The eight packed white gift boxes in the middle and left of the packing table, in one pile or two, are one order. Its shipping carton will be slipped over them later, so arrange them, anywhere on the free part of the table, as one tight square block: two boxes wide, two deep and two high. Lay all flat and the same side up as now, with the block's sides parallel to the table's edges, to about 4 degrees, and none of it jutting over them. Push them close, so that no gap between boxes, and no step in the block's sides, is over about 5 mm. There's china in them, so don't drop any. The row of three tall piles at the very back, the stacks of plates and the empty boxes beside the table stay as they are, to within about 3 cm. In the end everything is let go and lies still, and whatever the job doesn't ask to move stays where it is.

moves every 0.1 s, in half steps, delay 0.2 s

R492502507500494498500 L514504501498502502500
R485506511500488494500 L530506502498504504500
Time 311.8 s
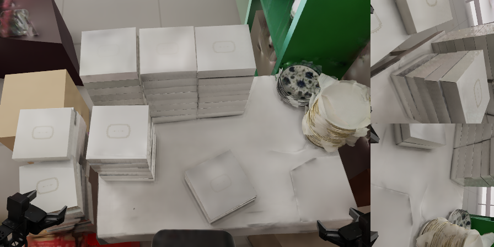C564 R616755301473558577595502532107e580735194 L402753312533558574591502458107e418725194

R468514525499476488500 L566514501495510508500
R455522536497466484500e566472497 L592522501491514513500
R441526545496454480493e589466507 L620526501489520515493e468476500
R435532545494446476493 L633528502487522517493e453478516
R434532549496444476491 L640530499485524517491
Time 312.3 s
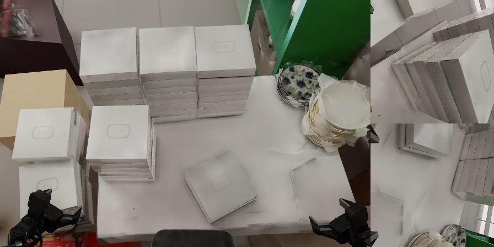C564 R609757307464561570586493550106e589732195 L415756313533564569587507452106e416723195

R434528553496444476494 L643526501487524517495
R434528553496442474494 L643524503489524517494
R434528553498440474495 L643522503489526517500
R436528553498442474494 L643522505489526517494
R438528553496442472495 L641520509495528514500
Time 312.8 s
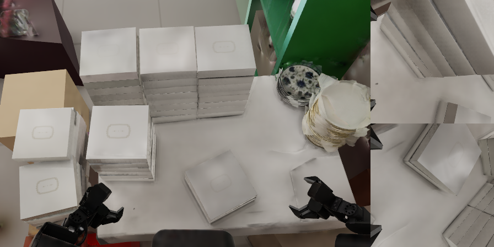C564 R593764320450573546548479585095e610726209 L448765313531578555576514437095e404725210

R462516533497464484500 L593504509497518508500
R462514533499466484495 L585508506491514513500e478480690
R474512522499476488500 L549508510493506515500e470468663
R463512535501466484500 L587510511490512521500e516482713
R451522544498454478500 L621510513486518525493e564490742
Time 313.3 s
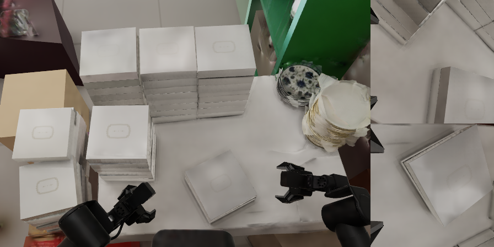C564 R581770329450583525509476597089e622722231 L472770313533583545564516425090e403735241

R438522557498446476500 L654512514484524531493e604484763
R442518557498452480494 L664512516484528533493e628470761
R444516552501458482494 L662516518485530537500e645454744
R461510539501472488494 L620516521491526537500e623444691
R472504526499482492500 L572514521496518528500e586446626
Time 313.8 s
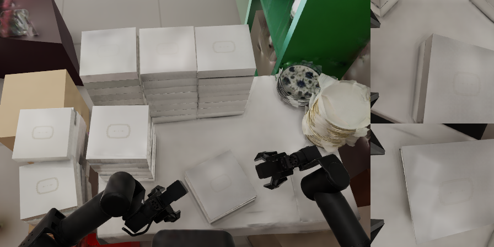C564 R569776339461592505466481592084e619723254 L496775313530589534556513418082e412735271

R491502513500492496500 L525506514501508514500
R494500504 L504502504
hold
hold
hold
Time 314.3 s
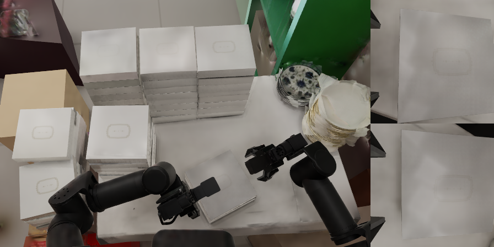C564 R564777344465594501455482588080e614725263 L509777315520594528545517412082e427728294

R500512500 L500510502
R498522502 L500522502
R496548500 L500546500
R492566501 L502566502e491504491
R490584499 L502582500e488498495
R488590499 L498586506
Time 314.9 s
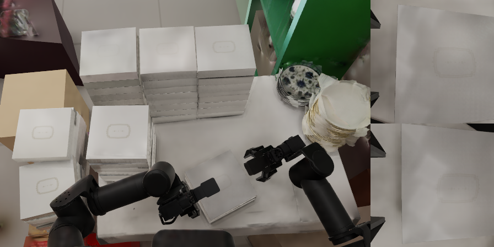C564 R564783344465594502455482588080e612726264 L510783316520594529545518412082e428730292

R486576495 L504574504
R481558493498498500500 L510558501498498500500
R475534490 L520530504
R471518488498496502500 L523512506500500498500e515492517
R475508488 L523498506e509486519
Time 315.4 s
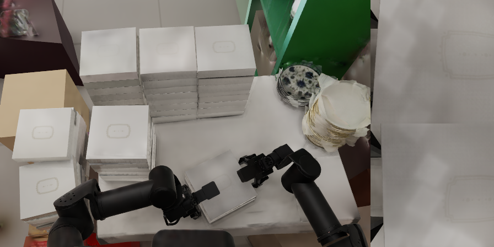C564 R561800344465594501455482588080e607731265 L511800318520593529546518413082e428731291

R477504488 L515492509502502498500
R487504483498502504500 L523490510504506496500
R496502476498506506500 L531490510502510496500
R514502467498512504500 L543488509502516496500
R523502462498516504500 L553486510502520496500
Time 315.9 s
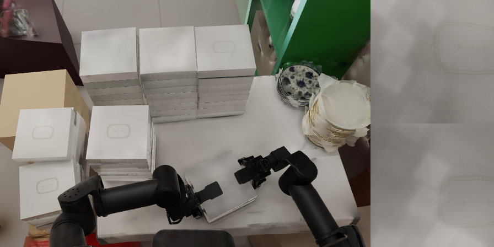C564 R561802343465594502457482588081e607731263 L514802319520594528543518411082e431729294

R529502460498518506500 L559486510502522496500
R529502458496520506500 L561486509504524494500
R531500456496520506500 L563486509504524494500
R529500458498520506500 L565486509502524494500
R531500460498520504500 L567486509502524494500
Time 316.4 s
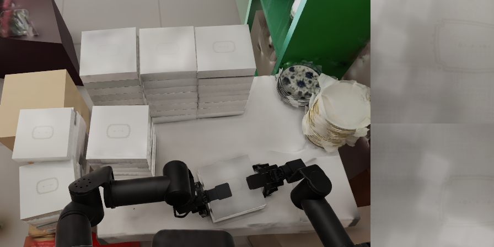C564 R572802336466594508474482595081e613730251 L523802321525594524526518405082e438725300

R527500458498520504500 L567486507502524494500
R519500464498516504500 L559486506502520494500
R512500469498512506500 L550486504502516494500
R505498482500506504500 L532490504502510496500
R503498490 L516492503502506496500
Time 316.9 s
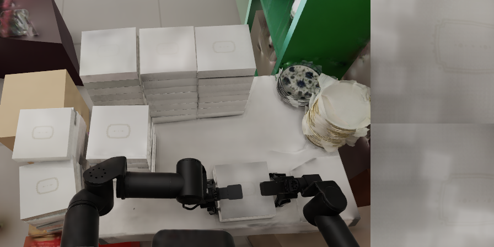C564 R584802328468594514492483598081e619726240 L533802322529594519508517402082e445719306

R510494497500500502500 L496492502500502498500
R522490500500500500500 L478492504
R528470504 L470472504500498500500
R529450508 L470452504
R517420511 L486416505502496500500
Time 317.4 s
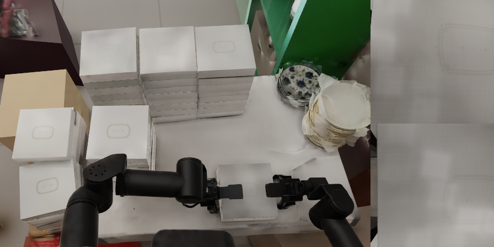C564 R588800327468593515494482598080e621724238 L532800323530594518505517402082e445716307

R507402512500498500500 L493398509
R501400510 L503396510
R501410508 L501406510
R500436504 L500434506
R500458502 L502454506
